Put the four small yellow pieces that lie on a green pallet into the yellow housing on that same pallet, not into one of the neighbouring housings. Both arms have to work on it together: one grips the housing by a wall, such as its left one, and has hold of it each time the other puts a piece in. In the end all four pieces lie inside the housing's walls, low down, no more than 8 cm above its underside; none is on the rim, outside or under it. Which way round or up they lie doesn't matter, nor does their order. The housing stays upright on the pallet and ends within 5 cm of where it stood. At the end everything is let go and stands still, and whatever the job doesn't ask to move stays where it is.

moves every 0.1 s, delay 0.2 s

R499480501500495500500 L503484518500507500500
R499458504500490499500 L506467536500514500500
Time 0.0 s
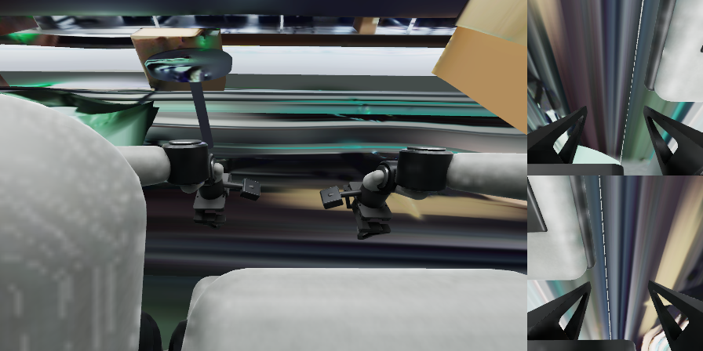C546 R556618317498600497501503600089e612529265 L467615322500600504500504400089e412529267

R500445507502488498500 L506452549502518501500
R501445508503488498500e494461480 L506449546502518501500
R501447505501488498500e492462479 L506450538501517500500
R502446506501489498500 L505449536501517500500e510484510
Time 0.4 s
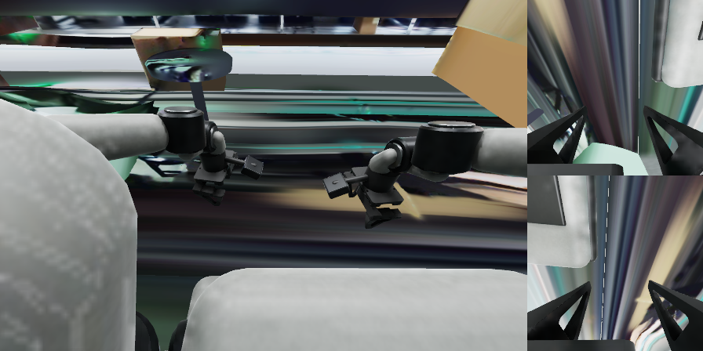C546 R554603317499600497487503599089e611520260 L469603335501600502480502402089e414525270

R504445508502490498500 L505448532500517500500e511484511
R502447504501490498500 L506445531500517500500
R501448502501489498500 L507442528500518500500
R502448503501489499500e491479480 L506444524500517501500
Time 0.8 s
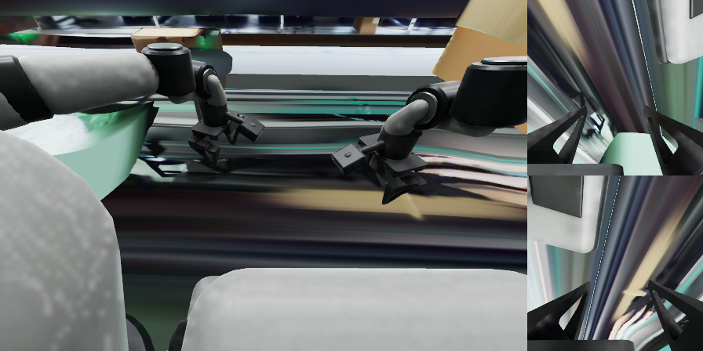C546 R554582318502600498470502595089e609509252 L471583349502600502456502410089e417519274

R503448503501489499500e490480481 L505443521500517501500e518483514
R502444504502489498500 L506442519500518500500e522478514
R499445503502488498500 L505438517501517500500
R501448502501489499500 L506438514500518500500
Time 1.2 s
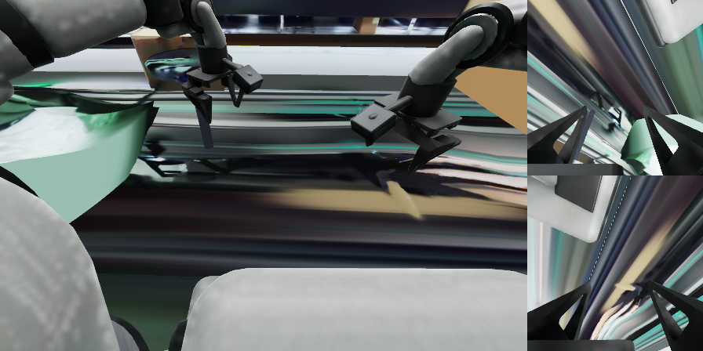C546 R554561319503600500455502589089e606502245 L473560358502600501435502424089e424514280

R501449501501489499500 L505434511501518501500e573437498
R500447501501488499500 L507427510503518501500e593437500
R500448501501488499500e488468495 L510423506509518502500e587447500
R500465501500493499500 L509436506509514503500e559458503
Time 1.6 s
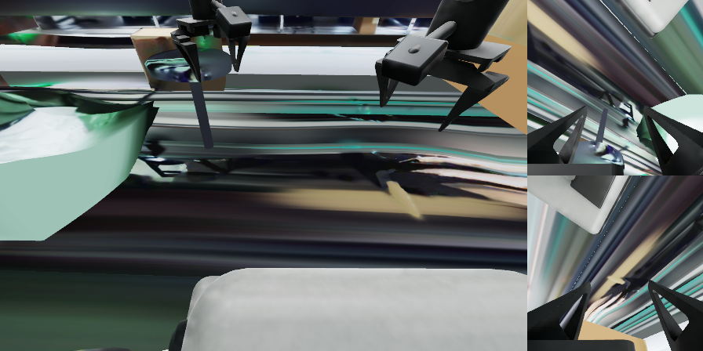C546 R554541320505600502440501580089e605497243 L472541363503600497420501440089e442497282

R499477501 L510453506504509503500e529467504
R497468500502494500500 L507460501504509502500
R499474500501495500500 L499478500500507501500
R501482502 L496483502495503501500
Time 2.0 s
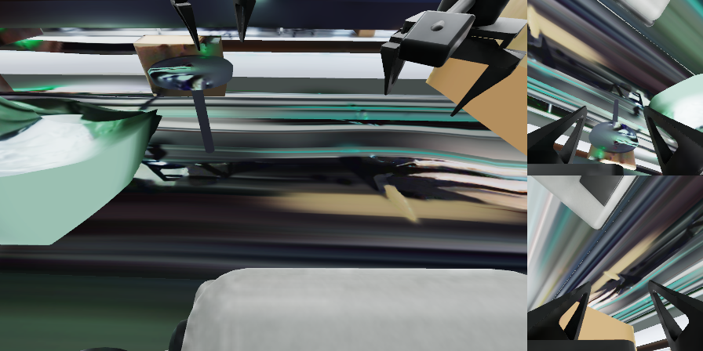C546 R556535323506600503433502574089e605493245 L478527368502600505411504455089e464489286

R502471502501496500500 L498469500501506501500
R500473501500496500500e497466498 L499474500500507501500
R501482502e497466497 L498481501498504501500
R500491501 L499490502494502501500
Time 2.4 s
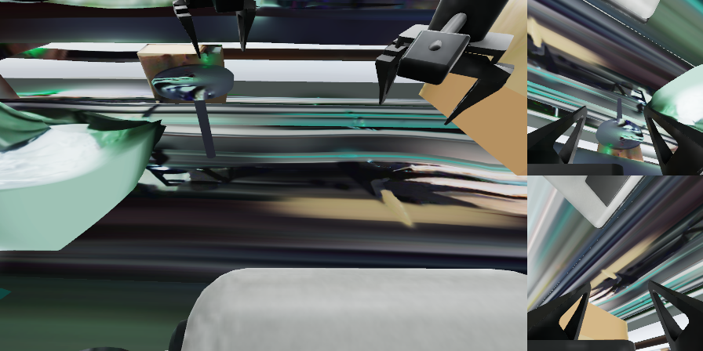C546 R556538323506600504428502569089e606493245 L477530367502600505408503461089e464490287

R499469502502494500500 L500474500500507501500
R498471501501494500500 L500473500501507501500
R500482502 L499477502497504500500
R502472501501496500500 L498467499502507501500
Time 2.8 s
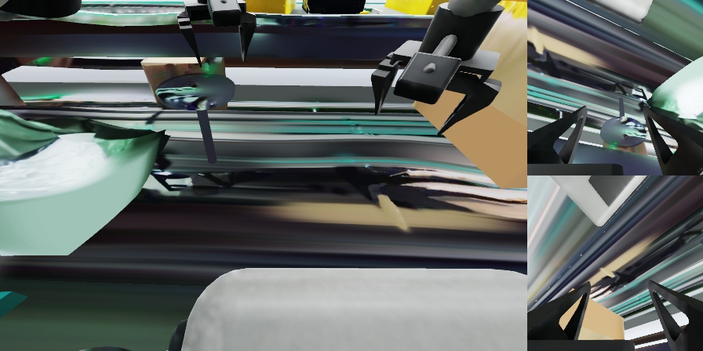C546 R557541320506600505425501566089e606492242 L479533366501600503405502469089e466491288

R500474500501496500500 L500474499500507501500
R500481502 L500480501498503500500
R501492502 L498490503495502500500
R500473501500495500500 L499474500501508501500
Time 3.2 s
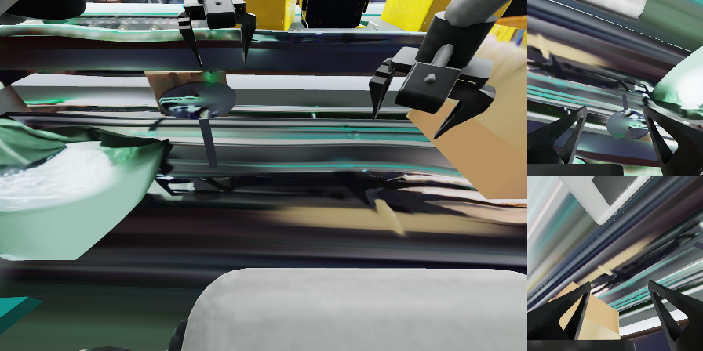C546 R561545322506600506421501561089e610494245 L482535367501600504403502475089e469493289

R501473501500496500500e498466500 L500473500501507501500
R501481502e498466500 L500477502497504500500
R500470502501495500500 L500468500502507501500
R499470503502495500500 L500475499500507501500
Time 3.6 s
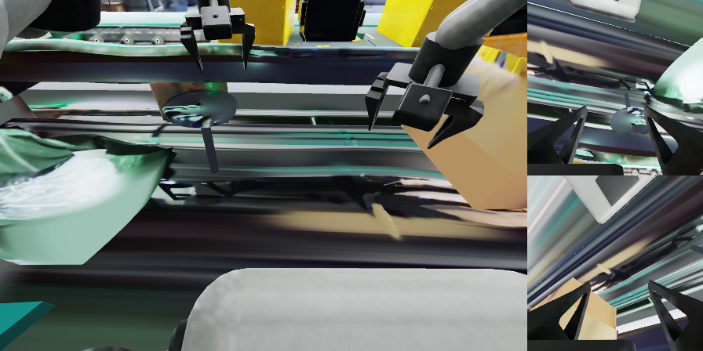C546 R560554321506600505419502559089e608497243 L481542367501600503402502482089e467497291

R500481503 L500480501498503501500
R502493502 L498490502495502501500
R500474501500495500500 L500473500501508501500
R499472501501495500500 L500473500501507500500
